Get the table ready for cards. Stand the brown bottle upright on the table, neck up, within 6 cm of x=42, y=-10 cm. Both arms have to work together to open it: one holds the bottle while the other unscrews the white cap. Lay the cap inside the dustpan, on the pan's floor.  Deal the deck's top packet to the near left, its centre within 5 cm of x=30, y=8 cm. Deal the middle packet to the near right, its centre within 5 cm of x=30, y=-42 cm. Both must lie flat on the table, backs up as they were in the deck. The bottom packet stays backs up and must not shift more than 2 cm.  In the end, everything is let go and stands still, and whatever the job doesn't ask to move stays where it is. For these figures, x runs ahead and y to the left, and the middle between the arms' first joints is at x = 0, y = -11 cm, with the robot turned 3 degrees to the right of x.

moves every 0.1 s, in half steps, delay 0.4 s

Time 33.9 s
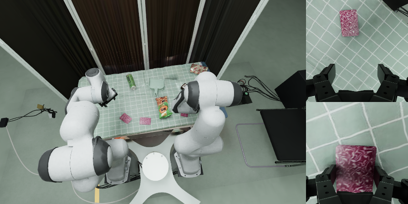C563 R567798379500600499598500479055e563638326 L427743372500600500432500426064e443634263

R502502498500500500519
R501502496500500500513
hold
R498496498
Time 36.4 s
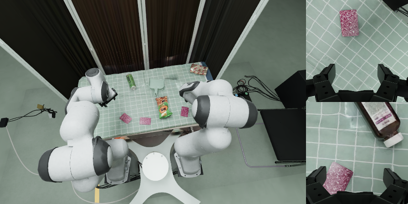C563 R579774392487596524597508523084e567632305 L427743372500600500432500426064e443634263

R559552633530444502500e541558645
R540556594518464500500
R517554555506480501500
R500538532502488502500e517526551
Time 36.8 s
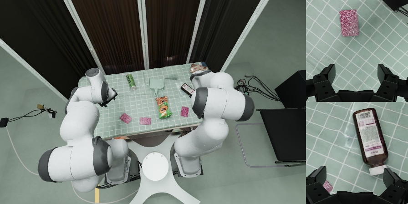C563 R585772406473590533584506553084e568634314 L427743372500600499432500426064e443634263

R503522523502494502500e501516534
R504514519
R502512516e491510523
R504512515e491510523
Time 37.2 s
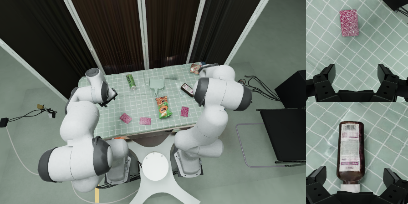C563 R591777417466587536574500568084e572639326 L427743372500600499432500426064e443634263

R509514509e489510525
R509514507e485508522
R506510503e483506518
R502504500e480502511
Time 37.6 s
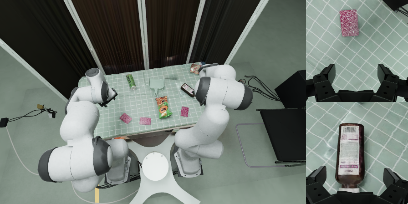C563 R590777419465586536573501568084e574640328 L427743372500600499432500426064e443634263

Re477500507
R500496498e475498505
R501496496e475498503
R501496496e475498503
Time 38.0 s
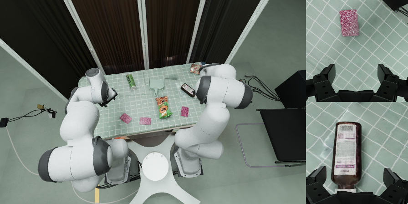C563 R592779420465586536573501569084e575641330 L427743372500600499432500426064e443634263

R501496496e475498503
R501496496e475498503
R501496496e475498503
R501496496e475498503
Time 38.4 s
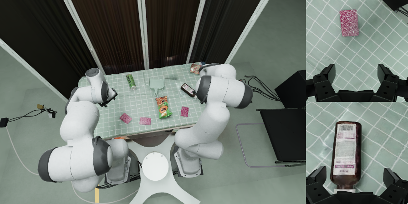C563 R592779420465586536572501569084e575641330 L427743372500600499432500426064e443634263

R499496496e475498503
R499496496e475498503
R499496496e475498503
R499498496e475498505
R499500496e475498505
R499500494e475498505
R499500494e475498505
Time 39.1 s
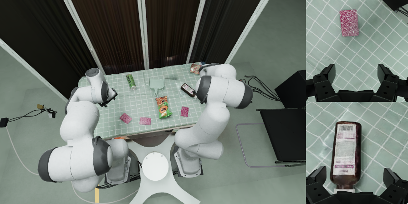C563 R592779421465586536572500570084e575641330 L427743372500600499432500426064e443634263

R488508498
R477516503500500500500
R460532511500498500500
R447548517
R448568525
R451584532
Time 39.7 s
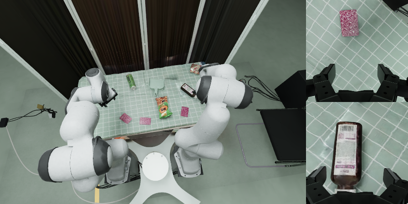C563 R591779420465586536572500570084e576641330 L427743372500600499432500426064e443634263

R463586535
R472580541
R484564542
R490550541
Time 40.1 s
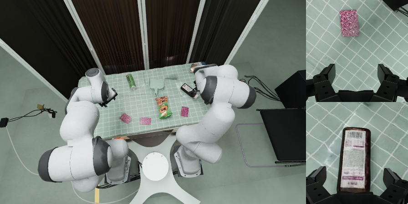C563 R584783421465587536570499571084e581643331 L427743372500600499432500426064e443634263

R495534536
R498524530e538534519
R499516526e528526514
R499512522
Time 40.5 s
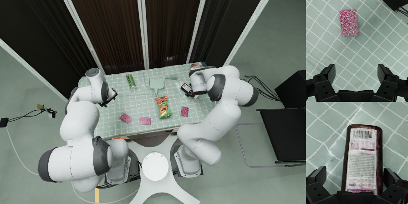C563 R579793423465587534570500572084e590649337 L427743372500600499432500426064e443634263

R499512520
R499512520
R500512516
R498510512
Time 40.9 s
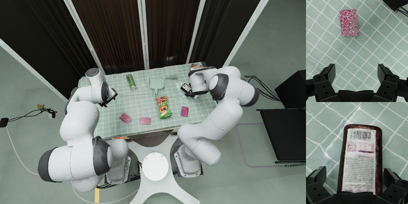C563 R579795425465587535569499572084e593652338 L427743372500600500432500426064e443634263

R499506506
hold
hold
R500496498
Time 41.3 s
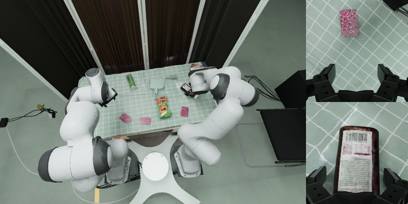C563 R579796426464587535571500571084e594653339 L427743372500600499432500426064e443634263

R500496498
R501496496
R501496496
R501496496
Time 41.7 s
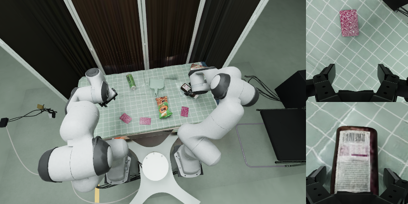C563 R579796427464586536571501570084e595655340 L427743372500600499432500426064e443634263

R501496496
R501496496
R501496496
R501498496
R501498496
R501498496
R499500496
R499500496
R499502494
R499502496
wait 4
R500500500500498500460
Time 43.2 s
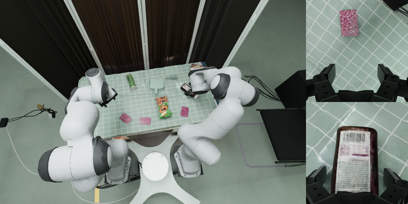C563 R578796427464586536571500570084e595654340 L427743372500600499432500426064e443634263

R500500500500498500460
R500500500500498500460
R500500500500498500460
R500500500500500500460
R500500500498500500460
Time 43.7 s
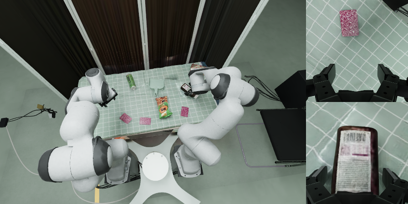C563 R578796427464586535571500570077e595654340 L427743372500600499432500426064e443634263

R500500500498500500460
R500502500498500500460
R498502500
hold
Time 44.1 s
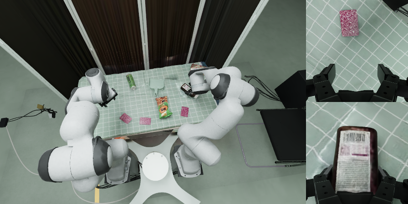C563 R579796427464586536571500571058e595654340 L427743372500600499432500426064e443634263

hold
hold
R498494500
R498488500
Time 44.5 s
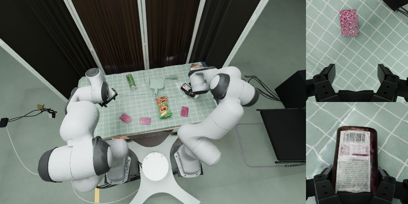C563 R579796427465587535571500571058e595654340 L427743372500600499432500426064e443634263

R498466500e501482474
R500444500e493468461
R500438500
R503438496
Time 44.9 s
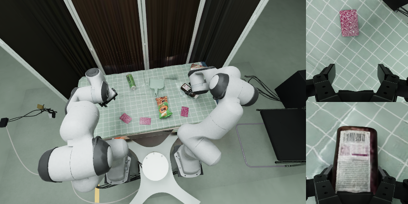C563 R579796427465587535571501571058e594653340 L427743372500600499432500426064e443634263

R503454494
R503470494e504484472
R501484494e513494482
R501492496
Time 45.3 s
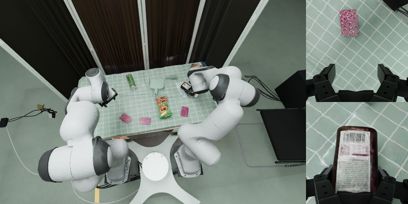C563 R578791428465587534571501571058e593651337 L427743372500600499432500426064e443634263

R504494499
R504494503
R503494504
R501496504
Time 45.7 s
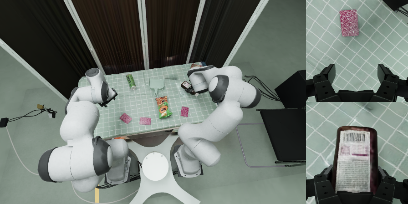C563 R578787427465587534570501571058e591648334 L427743372500600499432500426064e443634263

hold
hold
R500504502
R502504502
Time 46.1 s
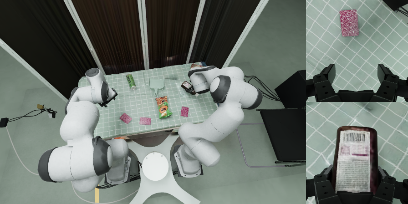C563 R578786427464587534571501571058e592648333 L427743372500600499432500426064e443634263

R502504502
R502504502
R500504502
hold
hold
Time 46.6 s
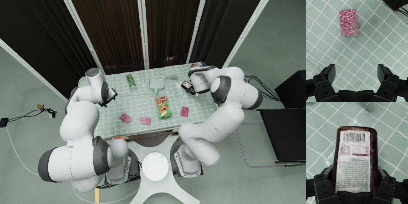C563 R578786427464587535571501571058e592648333 L427743372500600499432500426064e443634263

hold
hold
hold
R492480499498502502490
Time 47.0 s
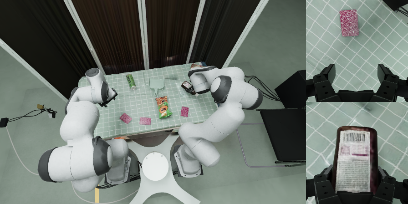C563 R579786427465587535571501570058e593648333 L427743372500600499432500426064e443634263

R484460496496504501490
R471428490477520505490
R460402482460534511490
R443388470446546511490
R436380465440552512490
R423392459438554512490
R415410454436554512490
